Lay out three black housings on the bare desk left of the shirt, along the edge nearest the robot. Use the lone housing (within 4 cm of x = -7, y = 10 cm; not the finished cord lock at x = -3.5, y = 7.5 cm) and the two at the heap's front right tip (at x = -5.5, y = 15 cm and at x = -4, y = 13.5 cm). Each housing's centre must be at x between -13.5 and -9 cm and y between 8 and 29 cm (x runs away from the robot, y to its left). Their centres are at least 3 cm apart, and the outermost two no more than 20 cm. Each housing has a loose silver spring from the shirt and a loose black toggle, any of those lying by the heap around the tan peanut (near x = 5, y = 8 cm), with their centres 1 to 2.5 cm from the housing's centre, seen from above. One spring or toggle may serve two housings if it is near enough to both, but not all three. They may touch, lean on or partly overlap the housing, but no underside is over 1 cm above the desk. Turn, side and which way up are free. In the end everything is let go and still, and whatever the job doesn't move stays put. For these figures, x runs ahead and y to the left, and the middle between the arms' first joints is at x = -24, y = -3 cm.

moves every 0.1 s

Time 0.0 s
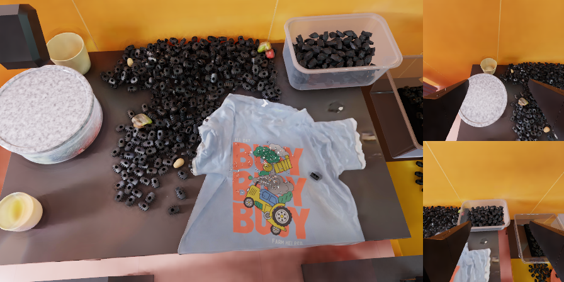C565 R587567326496562578600501504087 L428569318493560579600501508087

L504503499499502500460
L508506497498505501460
L517512494495509503460
L524517491493512504463
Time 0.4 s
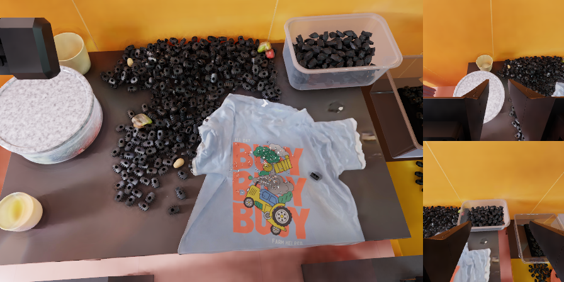C565 R587567326496562578600501504087 L433572317499564577600503499023

L533524488490516506485
L537528486489519507494
L544533484487522508506
L547536482487525509500
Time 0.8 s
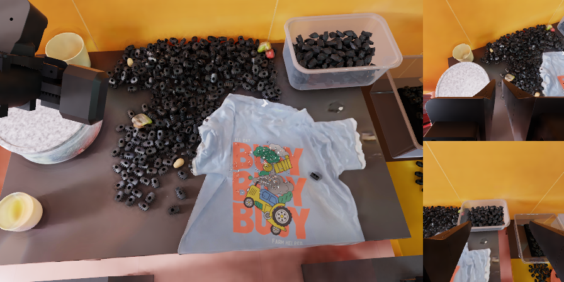C565 R587567326496562578600501504087 L449584311512576564595510470010

L552538481486528510500
L554540480486529511500
L556542478486530512500
L555542478487531512500
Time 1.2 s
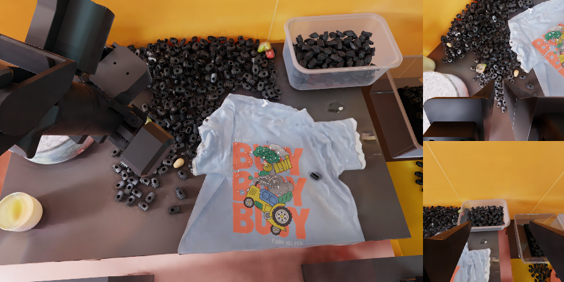C565 R587567326496562578600501504087 L471600302521589541572514432011

L555542479488532512500
L555541479488532512500
L552538480489530513500
L550536481491529512500
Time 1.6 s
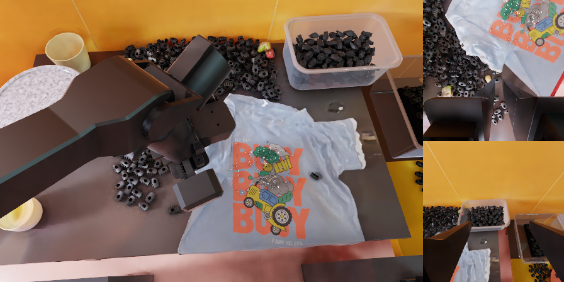C565 R587567326496562578600501504087 L492617292517597516534510406011

L545532483492526511500
L541530484493524510500
L535525487494520508500
L529522489495517507500
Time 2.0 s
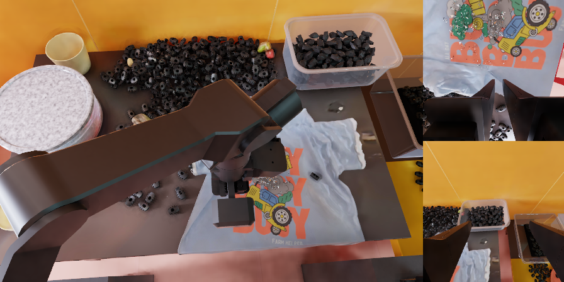C565 R587567326496562578600501504087 L508629286507600503502502400011

L520514493496512505500
L513509495498508504500
L507504498499504502500
L503501500
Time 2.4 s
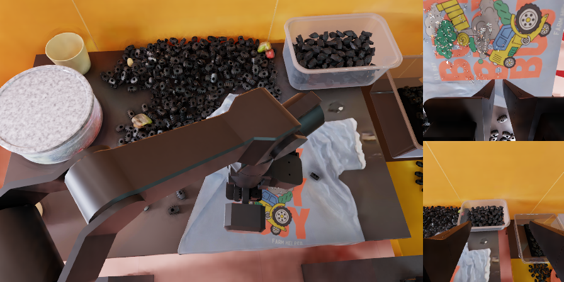C565 R587567326496562578600501504087 L512632284503600499492499400011

hold
hold
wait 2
L501502500500499499500
L502505499
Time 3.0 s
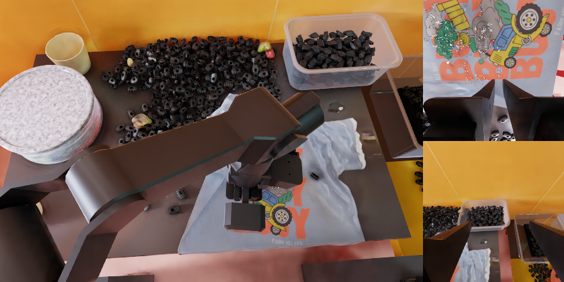C565 R587567326496562578600501504087 L512633284503600499492499400011

L503510499
L503513498
L502515498
L500515500
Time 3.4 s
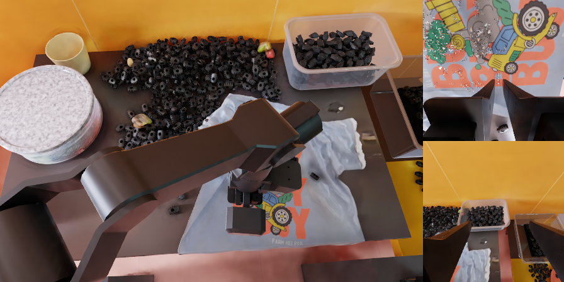C565 R587567326496562578600501504087 L513638284503600499492499400011

L500512500
L500509500
L500504500
L500503500
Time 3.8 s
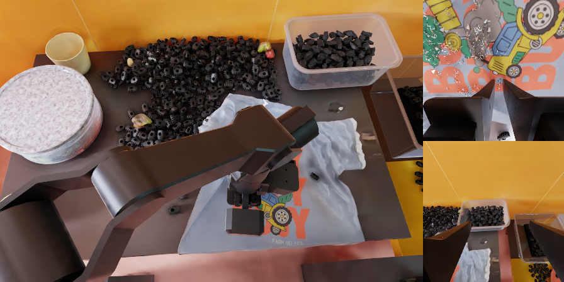C565 R587567326496562578600501504087 L513641284503600499492499400011

L500501500500499500489
L500501500500499500489
hold
hold
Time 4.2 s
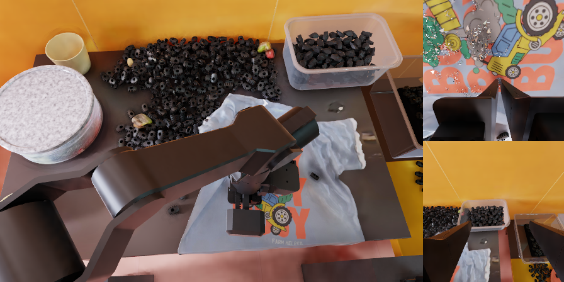C565 R587567326496562578600501504087 L513641283504600499493499400002

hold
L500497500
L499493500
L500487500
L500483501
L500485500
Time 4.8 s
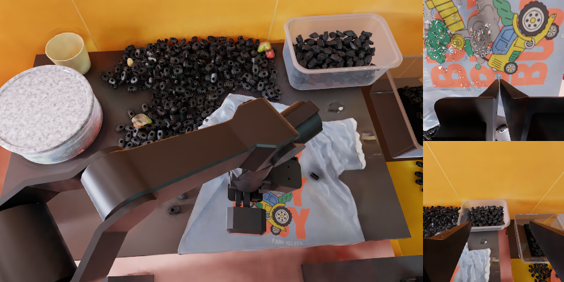C565 R587567326496562578600501504087 L513636283503600499493499400000

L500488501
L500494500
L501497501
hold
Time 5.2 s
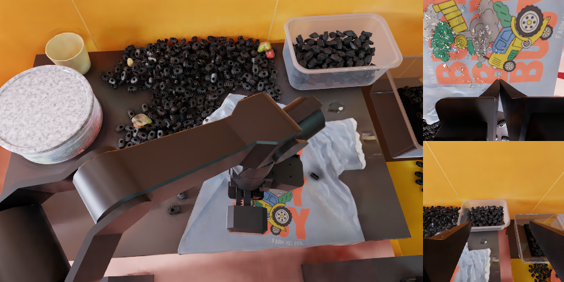C565 R587567326496562578600501504087 L513634283503600499493499400000

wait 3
L500501499500501500514
L500503499501501500512
L500507498500502500511
L501510498500502500495
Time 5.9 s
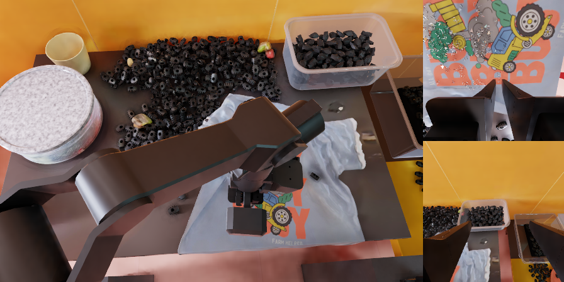C565 R587567326496562578600501504087 L513636283503600499492500400010

L501511499
L500512499
L500509500
L500506500
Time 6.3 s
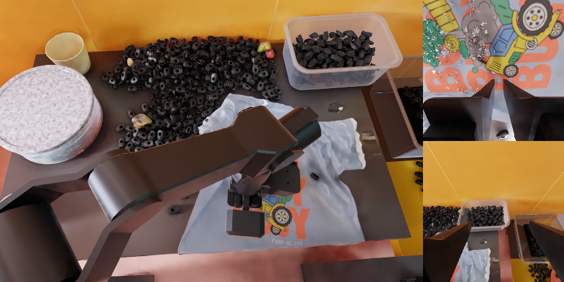C565 R587567326496562578600501504087 L513640283503600499491500400012

L500503500
L500502500
L500501500500500500489
L500501500500500500489
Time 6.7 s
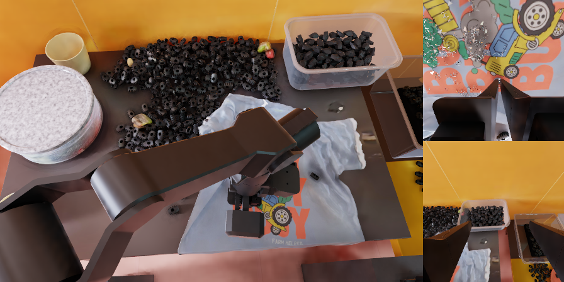C565 R587567326496562578600501504087 L513640283503600499491500400002

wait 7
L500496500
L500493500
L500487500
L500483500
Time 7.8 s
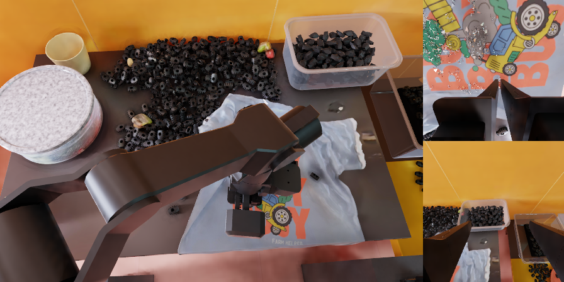C565 R587567326496562578600501504087 L513637283503600499491499400002

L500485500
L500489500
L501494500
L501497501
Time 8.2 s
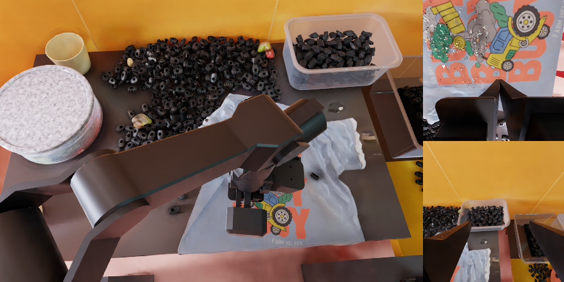C565 R587567326496562578600501504087 L513634283503600499491499400000

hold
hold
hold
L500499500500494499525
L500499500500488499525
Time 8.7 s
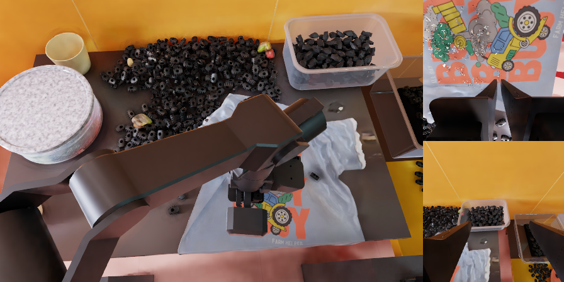C565 R587567326496562578600501504087 L513634283503600500495500400016

L501500500499475500520
L501500500499466500500
L500500500499457499500
L500500499499452499500
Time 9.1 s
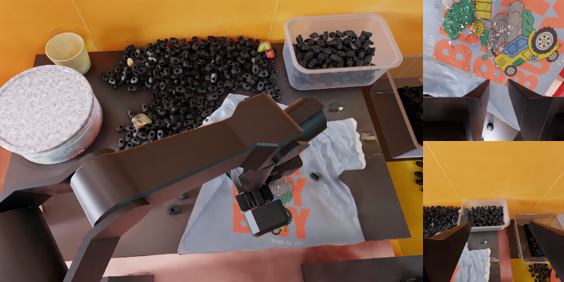C565 R587567326496562578600501504087 L513634283503600501543500410025

L500500499499449499500
L501500500499449499500
L500502500499452499500
L501505499499456499500
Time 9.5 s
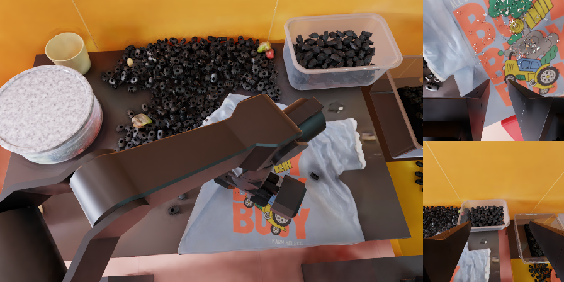C565 R587567326496562578600501504087 L513634283502600503591500459025

L501509499499466499500
L501512500499473500500
L500513500499486500500
L500511500500495500500
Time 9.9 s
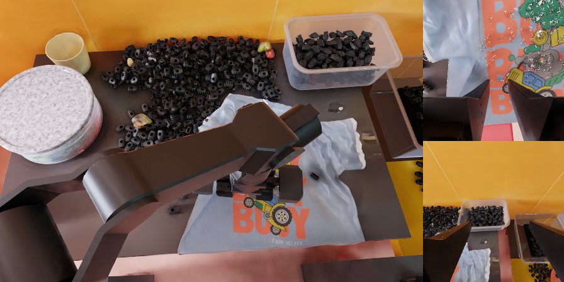C565 R587567326496562578600501504087 L513638283500600503599500489025

L500508500
L500506500
L500504499
L500502500
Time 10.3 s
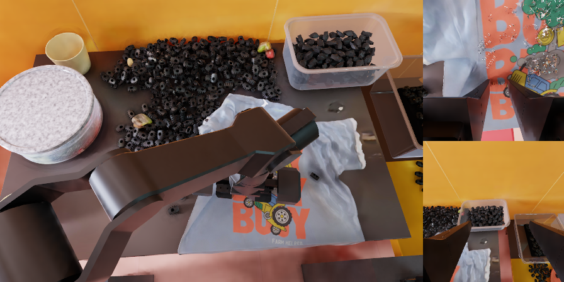C565 R587567326496562578600501504087 L513641283501600503599500489025

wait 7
L500499500
L500499500500500500487
L500500500500500500487
hold
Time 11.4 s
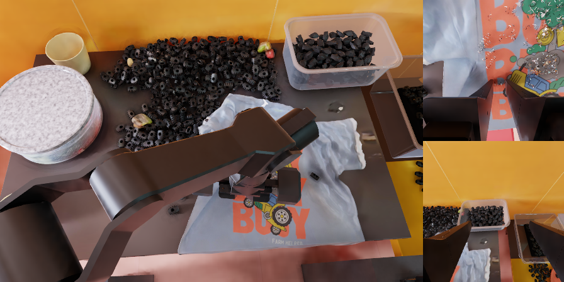C565 R587567326496562578600501504087 L513641283501600503599500489016

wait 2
L500496500
L500493500
L500487500
L501483500
